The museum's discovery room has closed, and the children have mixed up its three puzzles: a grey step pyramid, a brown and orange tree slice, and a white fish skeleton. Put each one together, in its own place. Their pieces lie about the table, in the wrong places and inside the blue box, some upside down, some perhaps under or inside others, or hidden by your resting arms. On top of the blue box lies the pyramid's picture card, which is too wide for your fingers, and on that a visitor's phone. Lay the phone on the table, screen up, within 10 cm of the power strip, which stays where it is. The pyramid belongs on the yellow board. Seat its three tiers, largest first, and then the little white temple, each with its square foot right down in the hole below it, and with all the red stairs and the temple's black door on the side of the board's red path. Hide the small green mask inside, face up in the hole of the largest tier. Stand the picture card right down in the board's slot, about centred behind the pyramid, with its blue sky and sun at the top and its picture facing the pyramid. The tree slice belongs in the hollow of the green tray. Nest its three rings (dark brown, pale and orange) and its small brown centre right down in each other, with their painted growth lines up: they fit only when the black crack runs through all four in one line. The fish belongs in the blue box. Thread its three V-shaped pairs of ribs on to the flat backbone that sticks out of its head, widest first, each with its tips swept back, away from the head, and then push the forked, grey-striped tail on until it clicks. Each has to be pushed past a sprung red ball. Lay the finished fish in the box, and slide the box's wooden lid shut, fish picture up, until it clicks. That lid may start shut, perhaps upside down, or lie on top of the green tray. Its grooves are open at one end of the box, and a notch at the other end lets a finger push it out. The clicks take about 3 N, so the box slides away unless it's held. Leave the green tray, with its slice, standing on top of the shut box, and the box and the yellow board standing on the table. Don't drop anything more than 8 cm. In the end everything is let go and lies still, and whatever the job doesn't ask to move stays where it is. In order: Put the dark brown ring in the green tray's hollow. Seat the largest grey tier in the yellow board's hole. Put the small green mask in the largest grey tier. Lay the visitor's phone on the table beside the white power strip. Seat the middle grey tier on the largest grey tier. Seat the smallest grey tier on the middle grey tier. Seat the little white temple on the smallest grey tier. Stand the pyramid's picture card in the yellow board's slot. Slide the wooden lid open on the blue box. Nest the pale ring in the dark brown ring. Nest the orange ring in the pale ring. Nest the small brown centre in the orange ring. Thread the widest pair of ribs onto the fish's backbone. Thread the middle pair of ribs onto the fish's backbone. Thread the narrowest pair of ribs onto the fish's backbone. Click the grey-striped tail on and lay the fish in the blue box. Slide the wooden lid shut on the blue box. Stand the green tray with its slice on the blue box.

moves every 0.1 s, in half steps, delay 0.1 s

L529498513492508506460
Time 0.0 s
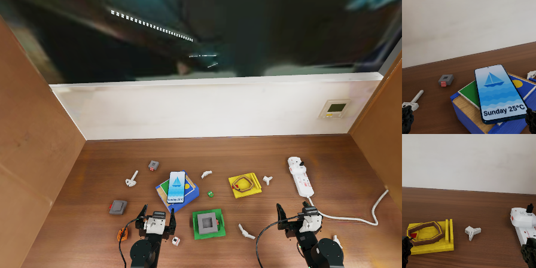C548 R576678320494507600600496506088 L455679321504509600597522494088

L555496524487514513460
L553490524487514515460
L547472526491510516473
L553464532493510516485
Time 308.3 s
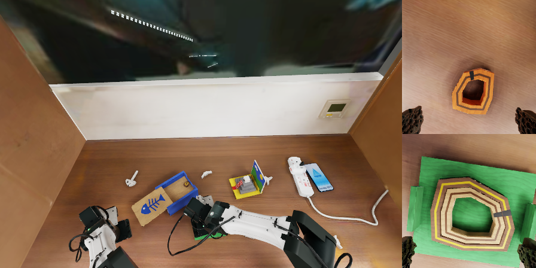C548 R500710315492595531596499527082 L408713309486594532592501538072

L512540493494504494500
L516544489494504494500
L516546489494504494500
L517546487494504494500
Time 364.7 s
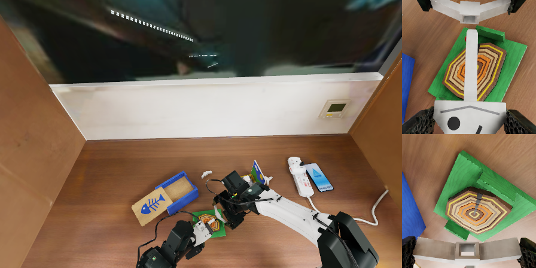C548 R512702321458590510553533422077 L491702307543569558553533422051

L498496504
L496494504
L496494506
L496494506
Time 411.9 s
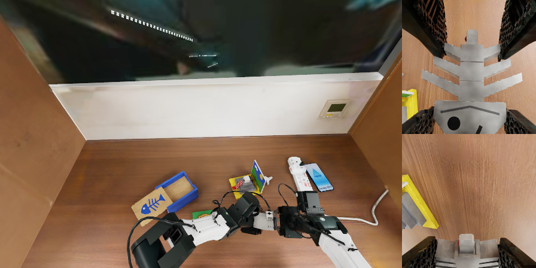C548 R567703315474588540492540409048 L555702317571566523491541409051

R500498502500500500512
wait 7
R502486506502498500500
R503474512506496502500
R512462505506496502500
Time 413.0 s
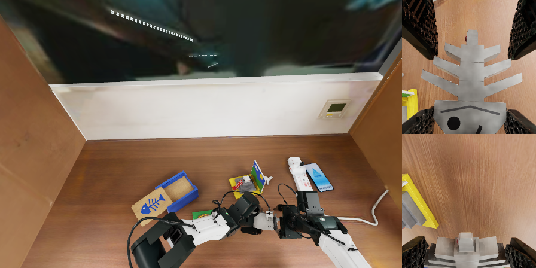C548 R567702315474588540492539408062 L555702317571566523491541409051

R522456495506496502500
R530452491508498500500
R530448491510496500500
R526442501518482491510
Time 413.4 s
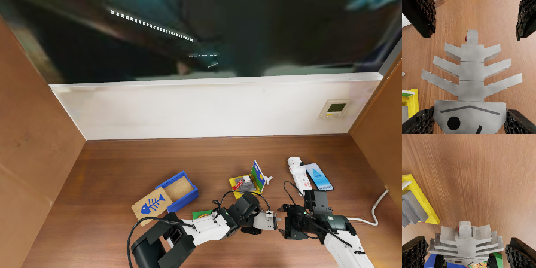C548 R570698312473588539491538408062 L555702317571566524491542410051

R520438509525468485510
R517442521529460481505
R517448527527456479500
R518452539529454477500
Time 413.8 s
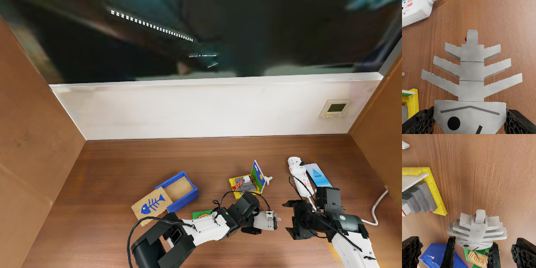C548 R573690314472586543504546411072 L555702317571566524491542410051

R520456549531454477500
R518460553533454476500
R517462555533452476500
R514468553531452477500
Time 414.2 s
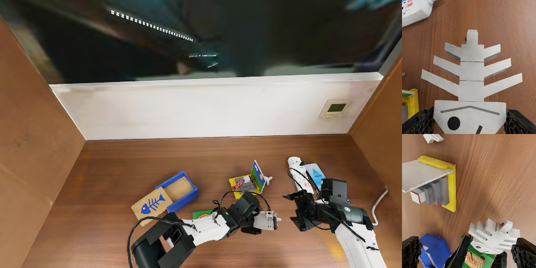C548 R576684321471582549527556421072 L555702317571566524491542410051

R517472555531454475500
R517474555531454475500
R515476555531454477500
R515480557531454477500
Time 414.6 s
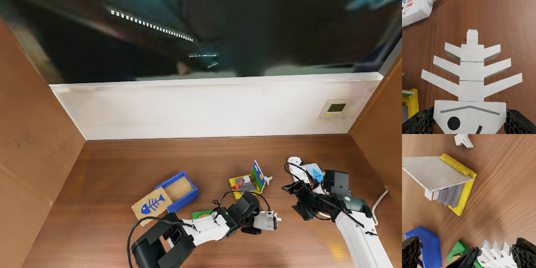C548 R578681329468579553549561438072 L555702317571566524491542410051

R515484557531454477500
R513486557531454477500
R513488557531454477500
R513492557531454477500
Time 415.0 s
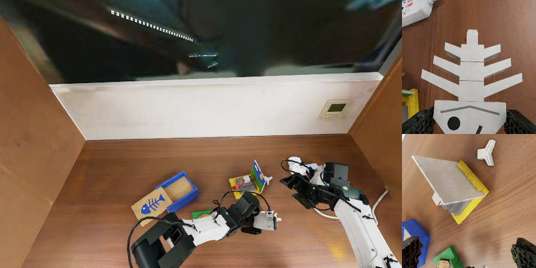C548 R580681338464575556566562459072 L555702317571566524491542410051

R515494557531456477500
R513498555531456477500
R513500555531456477500
R512506553531454477500
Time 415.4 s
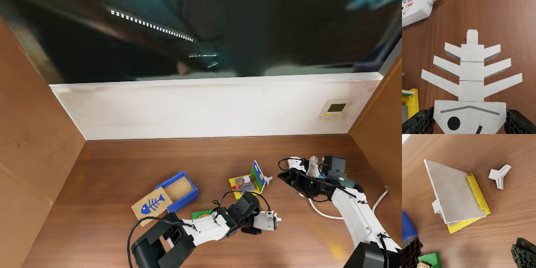C548 R581682347460572557579558482072 L555702317571566524491542410051

R512508553533454476500
R512514551533454476500
R510516550533454478500
R510520548533456478500
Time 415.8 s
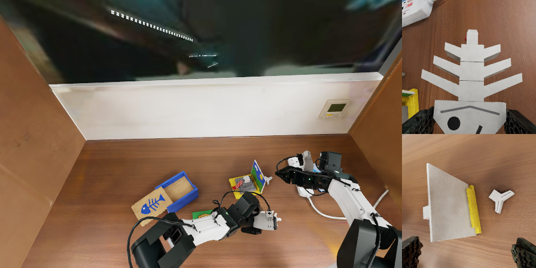C548 R582686356455569557586550507072 L555702317571566524491542410051

R510522546533456478500
R510526542531456479500
R510530540533454478500
R510534536533454478500
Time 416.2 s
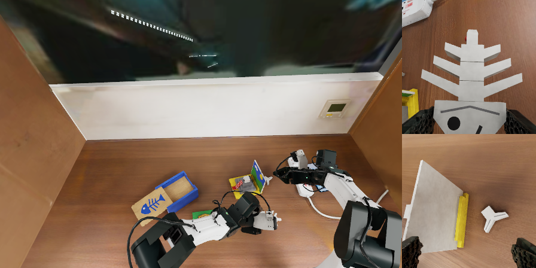C548 R582692362450567555586539532072 L555702317571566524491542409051

R507536532533454478500
R507538528535456478500
R507540526535456478500
R507542520533456478500
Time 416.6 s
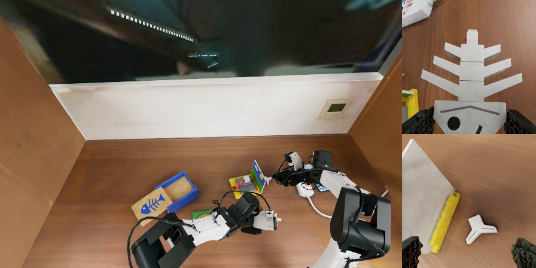C548 R583699366445565552581527552072 L555702317571566524491542409051

R507544518533456480500
R507526514527468487500
R506522510525470487500
R506520510526472489500
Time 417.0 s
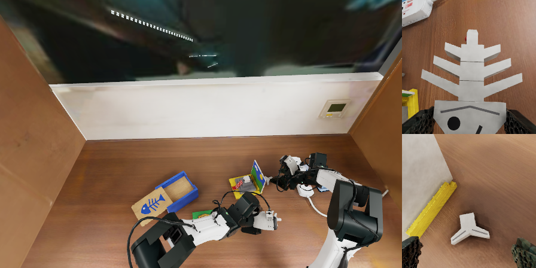C548 R582708368441565548570511571072 L555702317571566524491542409051

R508524510524472489500
R508520508518480493500
R504512504512488495500
R498506502508494498500
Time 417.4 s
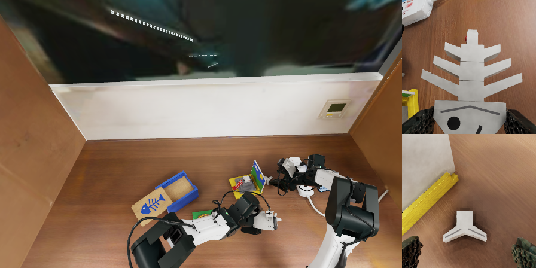C548 R582711368439564546561501579072 L555702317571566524491542409051

R494510500
R490514494498498502500
R487522487494500502500
R485524483492500502500
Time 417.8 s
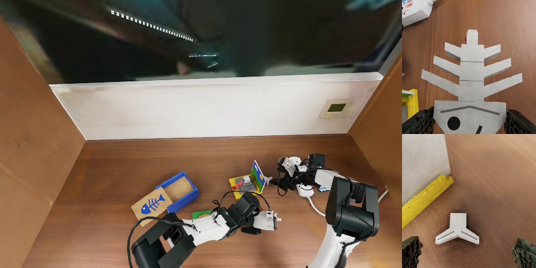C548 R582711370440563548560497580072 L555702317571566524491542409051

R487524483492500502500
R491518486494500502500
R495516488
R495516488
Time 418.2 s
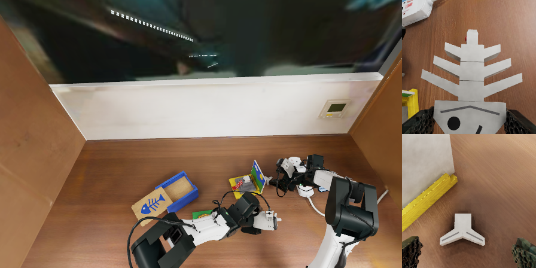C548 R581712369439564547560498580072 L555702317571566524491542409051

R495516488
R496512492
R498508494
R498506496
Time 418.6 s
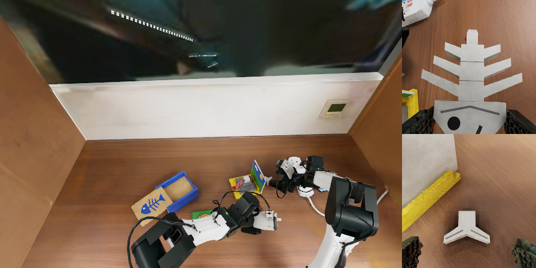C548 R581713368439564547560499580072 L555702317571566524491542409051

R498506498
hold
hold
hold
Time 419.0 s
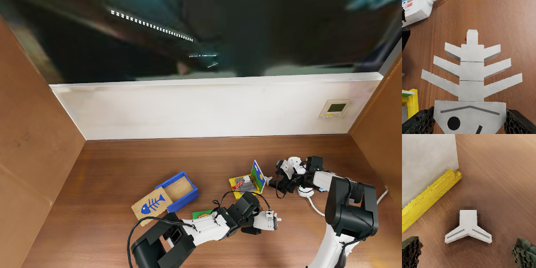C548 R581714368439564546560500580072 L555702317571566524491542409051

hold
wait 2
R498504502
R496510502
R496516502
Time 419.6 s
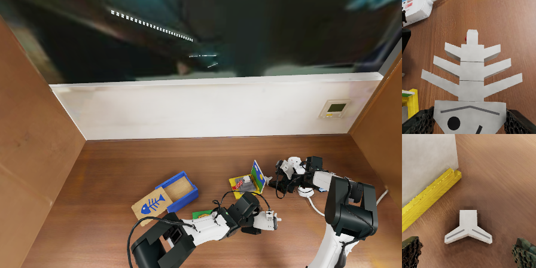C548 R581714368439564546560499580072 L555702317571566524491542409051

R496514500
R498512500
R498510500
R498510500
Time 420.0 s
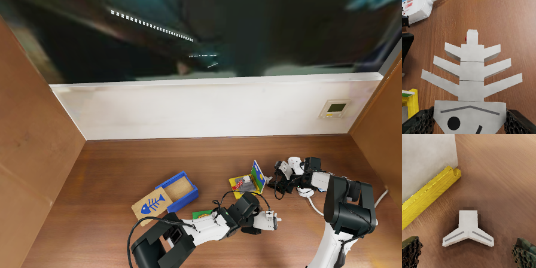C548 R580716368439564546560500580072 L555702317571566524491542409051

R498508498
R500506498
hold
hold
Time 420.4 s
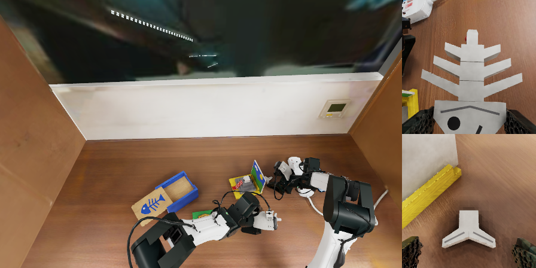C548 R580717368438564546560500580072 L555702317571566524491542409051

hold
R500508502
R498514502
R496520502
R494520500
R496514500
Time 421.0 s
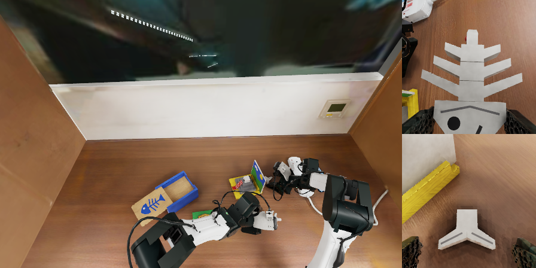C548 R579719369439564547560499580072 L555702317571566524491542409051

R498512500
R498512502
R498510500
R498508498
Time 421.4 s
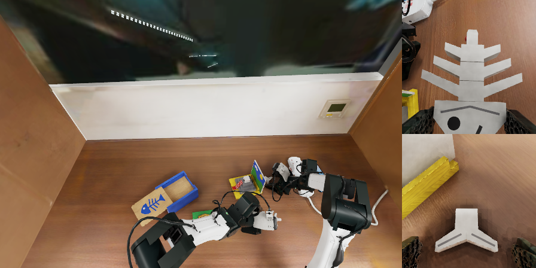C548 R579721369439564546560499580072 L555702317571566524491542409051

R498504498
hold
hold
hold
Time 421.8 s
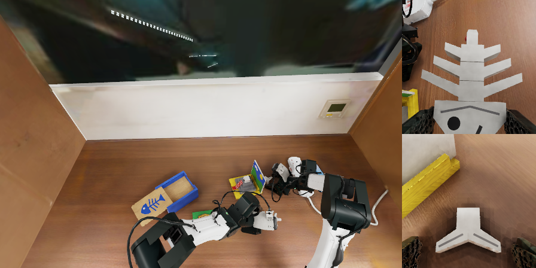C548 R579722369439564546560500580072 L555702317571566524491542409051

hold
R500500500500498500464
R500500500500498500464
R500500500500498500483
R500500502500500500490
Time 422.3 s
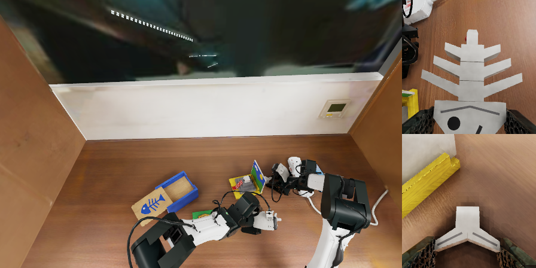C548 R579722369439564546560500580047 L555702317571566524491542409051

R500500502500500500490
R500500500500500500490
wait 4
R510482502502502500490 L494504502500504502490
R520462503506504498490 L490506504
R522448501508502498490 L481504519498510506490
R518434499514498495490 L470502539496512508490
R529418485522494493490 L470492555498516506490
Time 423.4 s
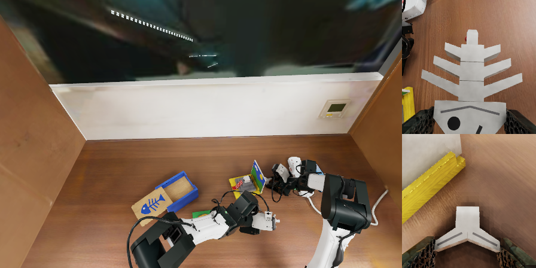C548 R578722367438565544560503580047 L553704317569569520488539409051

R537402470530490491490 L478482555502520502490
R536402462532490491490 L486482543502522502490
R524416449534486490490 L486486539502524502490
R511430433532484493490 L486488541502524502490
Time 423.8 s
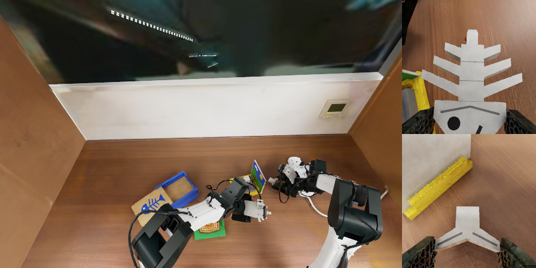C548 R582713362439564546557496582047 L547703326567573514481535408051

R505440432530484493490 L486488543502522502490
R501442430532484493490 L486486541502522502490
R497444426532484493490 L488486539502520500490
R495450428530484493490 L490488535504518500490
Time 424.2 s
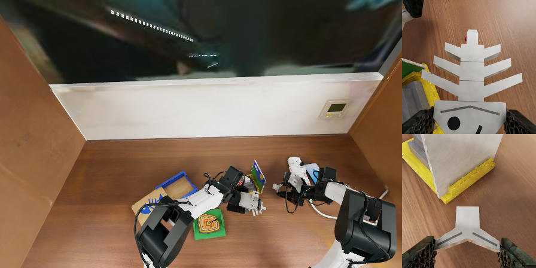C548 R583708349437563546551488585047 L544703332565576506471532410051

R491454430532484493490 L493490526504514498490
R485460429532484493490 L497492516504512498490
R481462431530484493490 L498494510502510498490
R469464445532484493490 L500494510502506498490
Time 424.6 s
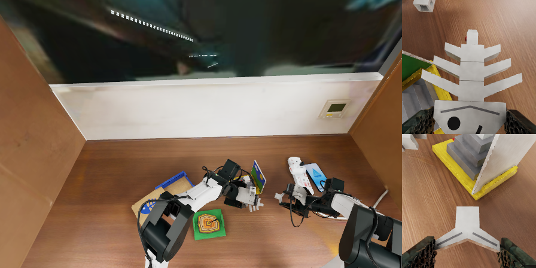C548 R580705337435560547544480587047 L542702336564577503466532412051

R464468460532484493490 L505494512
R462472468528486493490 L505494512
R465474476526488495490 L505496512502502500490
R467476481522490497490 L502496510
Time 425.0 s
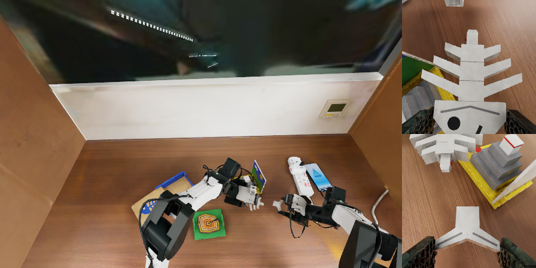C548 R575703329434558548537470588047 L543701337564576503465533413051

R475478487516492499490 L500498508
R482482497510498500490 L500498506
R484488503504502498490 L500500506
R482492503502504502490 L500500506
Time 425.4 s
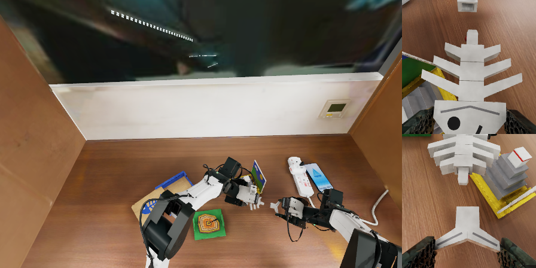C548 R572702327433557548533465588047 L543701337564576503464534413051

R484496501498504504490 L498500506
R486498499496504504490 L498500504
R486498501496504504490 L498498504
R490500500
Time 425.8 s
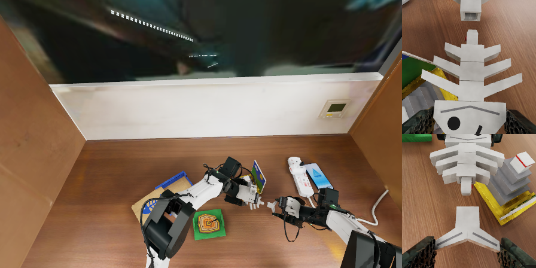C548 R570702328433557547534467588047 L543701338564577503464534413051

R494498498
R498498498
hold
R498496498
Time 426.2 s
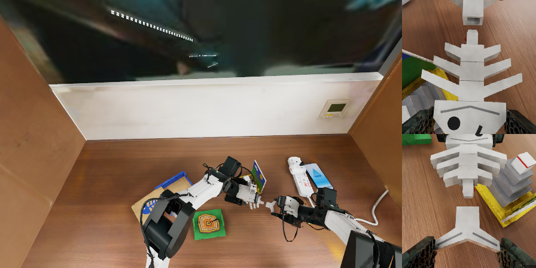C548 R568703328432557547535469588047 L543701338564577503464534413051

R498496498
R500496498
R500492500
R502492502
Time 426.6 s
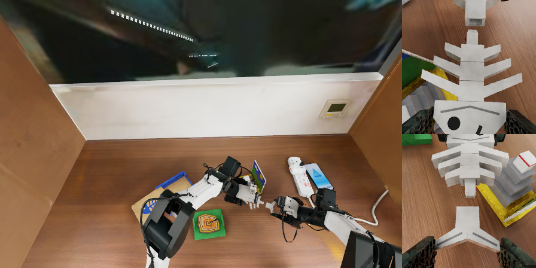C548 R568703328432557547536470588047 L543701338564577503464534413051

R500496502
R500498500
hold
hold
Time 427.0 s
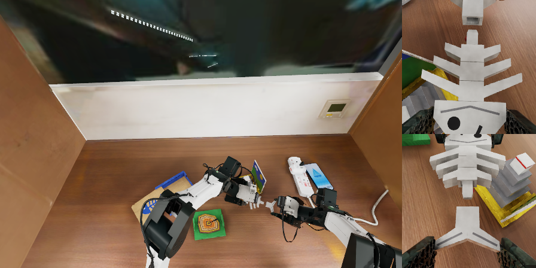C548 R568702328433557548536468588047 L543701338564576503464534413051

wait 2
R496502500
R492502502
R490502504498498500490
R490500504
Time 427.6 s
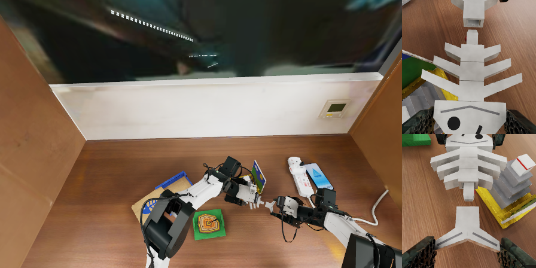C548 R567703328433557548535468588047 L543701338564576503464534413051

R494500504
R498498504
R500498504
R502498504
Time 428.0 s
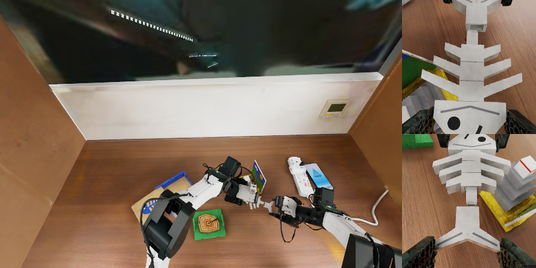C548 R566703328432557547535469588047 L543701338564576503464534413051

R502498504
R500498504
R502498504
R500498504
R502498504
R502498504
hold
R502498504
R500498504
R502498504
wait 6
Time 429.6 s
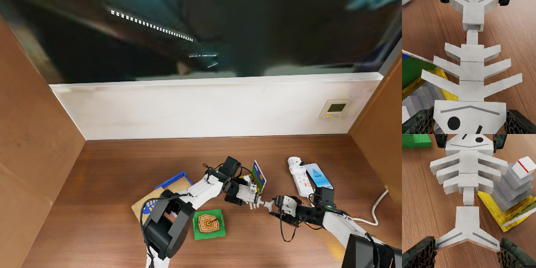C548 R566702329433557547535468588047 L543701338564576503464534413051

hold
R496502500
R490502500
R488502501
R486502499
R490504496
R492504494
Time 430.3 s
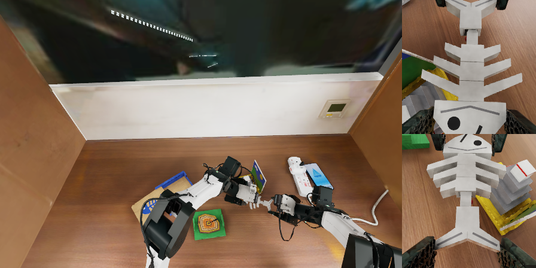C548 R566702330433557547534467588047 L543701338564576503464534413051

R494504492
R494504492
R496504492
R494504492
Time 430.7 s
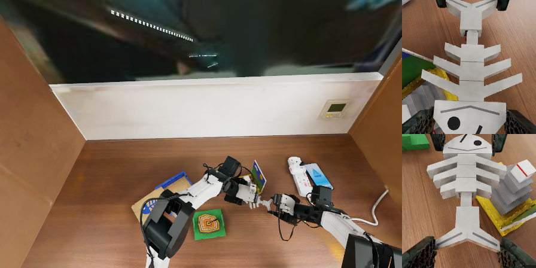C548 R565702330433557547535468588047 L543701338564576503464534413051

R496504492
R496504492
R498502492
R498502494
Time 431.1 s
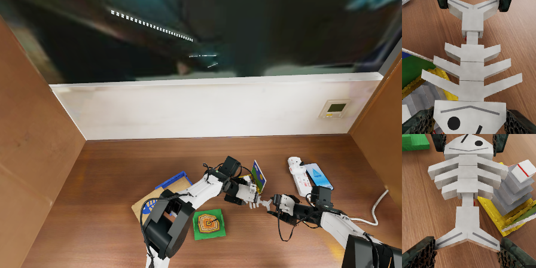C548 R565702330433557547535468588047 L543701338564576503464534413051

hold
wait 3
R496500500
R492500502
R490500502
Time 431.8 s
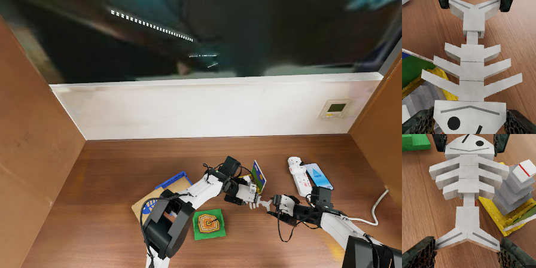C548 R565702329433557547535468588047 L543701338564577503464534413051

R488500503
R488500503
R486498503
R484498503
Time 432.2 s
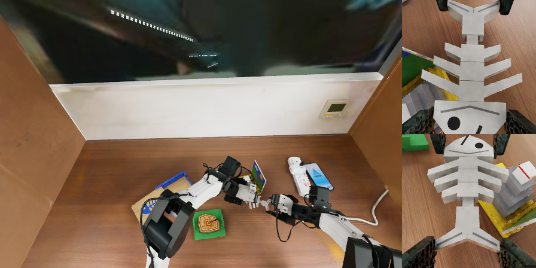C548 R563702330434558548535468588047 L543701338564577504464534413051

R482496503
R482496501 L502498496
R480496501 L504498496
R486498499 L502500496
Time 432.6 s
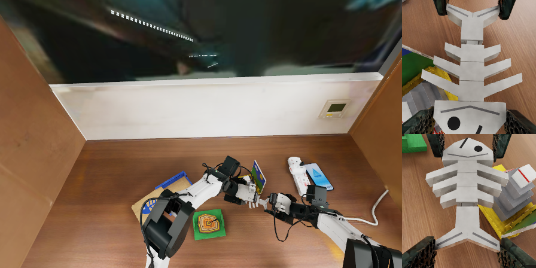C548 R562702331434558548535467588047 L542701339564577504465534413051

R492498498
R494498498
R494498498
R494498498
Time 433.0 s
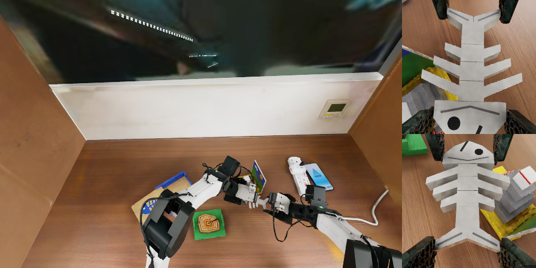C548 R561702331434558548536468588047 L542701339564577504465534413051

R494498500
R494498500
R494498498
R494498498
R494498498
R494498498
R496498498
R496498498
R496498500
R496498500
R496498500
R496498500
R496498500
R496498500
R496498498
R496498500
R496498500500498502518
R496498500500498502518
R502500500500500500512
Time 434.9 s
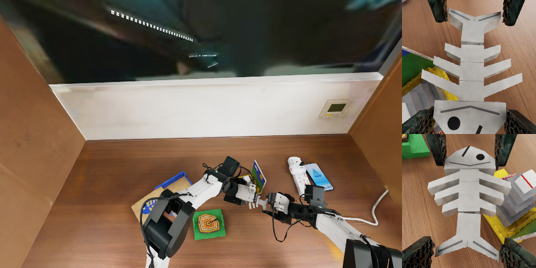C548 R559701331431556546534469589058 L543701338565576503464534413051

R520508505500508492500 L494502504
R522512507498510490500 L490502508
R520512505498508490500 L492502506
R518512505498508492500 L492502506
